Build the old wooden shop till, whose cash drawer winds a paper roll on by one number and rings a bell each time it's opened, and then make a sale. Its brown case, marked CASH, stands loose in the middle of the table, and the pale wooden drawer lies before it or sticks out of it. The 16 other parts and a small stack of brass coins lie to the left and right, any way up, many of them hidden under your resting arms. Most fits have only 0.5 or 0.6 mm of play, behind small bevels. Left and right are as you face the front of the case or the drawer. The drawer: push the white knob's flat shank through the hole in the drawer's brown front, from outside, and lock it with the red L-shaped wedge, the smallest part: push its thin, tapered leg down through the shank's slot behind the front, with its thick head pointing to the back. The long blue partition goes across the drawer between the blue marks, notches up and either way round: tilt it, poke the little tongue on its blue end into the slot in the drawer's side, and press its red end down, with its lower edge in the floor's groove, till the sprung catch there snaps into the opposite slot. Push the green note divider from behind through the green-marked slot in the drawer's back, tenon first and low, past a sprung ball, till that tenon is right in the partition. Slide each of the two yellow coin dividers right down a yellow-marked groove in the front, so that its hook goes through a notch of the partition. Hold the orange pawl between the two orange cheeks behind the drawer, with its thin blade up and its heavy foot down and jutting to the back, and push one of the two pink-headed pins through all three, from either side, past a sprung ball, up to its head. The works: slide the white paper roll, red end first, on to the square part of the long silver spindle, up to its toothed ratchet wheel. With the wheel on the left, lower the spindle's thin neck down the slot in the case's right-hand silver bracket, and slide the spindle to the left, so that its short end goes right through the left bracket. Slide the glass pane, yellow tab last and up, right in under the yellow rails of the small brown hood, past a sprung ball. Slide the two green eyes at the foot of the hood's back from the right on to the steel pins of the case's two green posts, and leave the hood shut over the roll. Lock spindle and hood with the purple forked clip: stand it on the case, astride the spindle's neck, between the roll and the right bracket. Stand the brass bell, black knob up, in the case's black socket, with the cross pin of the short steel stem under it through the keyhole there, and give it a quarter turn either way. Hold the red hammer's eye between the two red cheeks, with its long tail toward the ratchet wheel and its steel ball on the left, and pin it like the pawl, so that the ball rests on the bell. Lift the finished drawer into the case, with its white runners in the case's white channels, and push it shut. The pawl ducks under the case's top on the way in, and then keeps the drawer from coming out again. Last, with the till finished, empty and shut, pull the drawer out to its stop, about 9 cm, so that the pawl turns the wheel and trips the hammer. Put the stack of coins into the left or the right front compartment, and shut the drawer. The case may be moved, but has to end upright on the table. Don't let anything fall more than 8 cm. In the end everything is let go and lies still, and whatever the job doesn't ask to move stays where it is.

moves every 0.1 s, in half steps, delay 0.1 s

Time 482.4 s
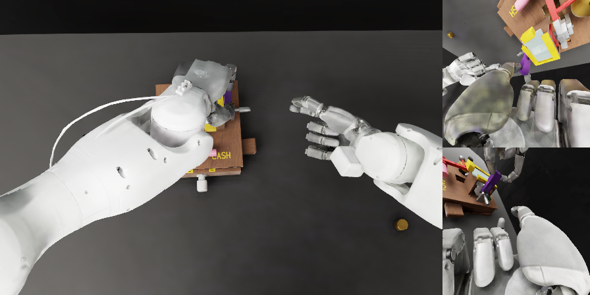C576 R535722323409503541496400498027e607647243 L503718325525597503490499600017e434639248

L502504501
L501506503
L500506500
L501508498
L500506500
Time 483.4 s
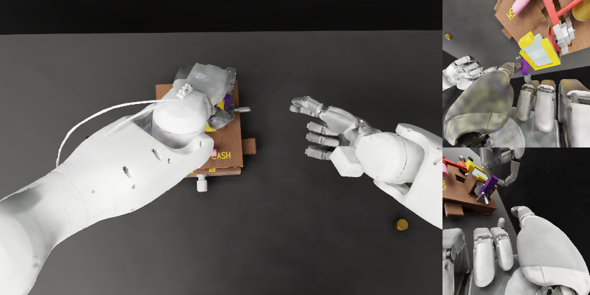C576 R535722323409503541496400498027e607647243 L503722325525597503490499600017e436639249

L500504500e508490503
L502502501
L500506500
L500506500
L502506501
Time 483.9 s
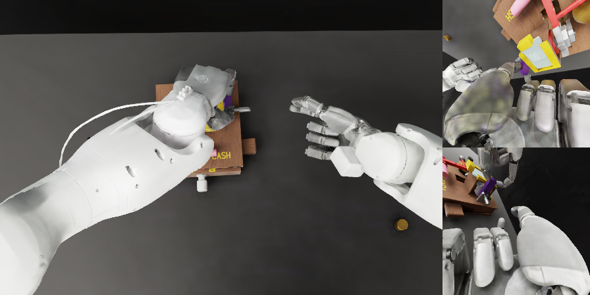C576 R535722323409503541496400498027e607647243 L503723325525597503490499600017e437639249

L502508501
L501506498
L501504498
L500506500
L500508500
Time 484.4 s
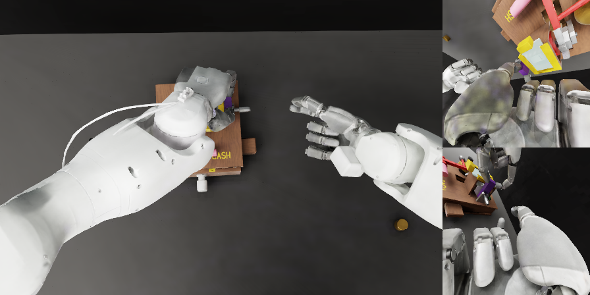C576 R535722323409503541496400498027e607647243 L503725325525597503490499600017e438640249

L500506500
L500506500
L500506500
L500504500
hold
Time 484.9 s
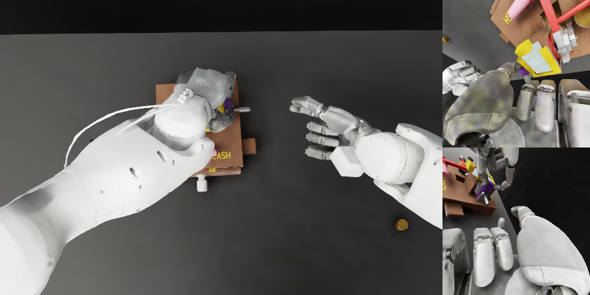C576 R535722323409503541496400498027e607647243 L503727325525597503490499600017e438641249

hold
hold
L502500501500502500514
L500500500500502500514
L500500500500500500511
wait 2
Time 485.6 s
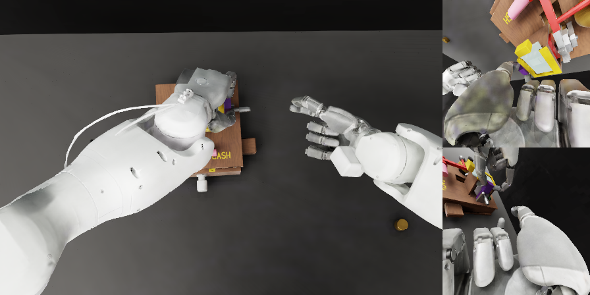C576 R535722323409503541496400498027e607647243 L503727325525597503491499600025e438640249

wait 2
L496484499
L492468497
L487460502
L487458500
L493476502
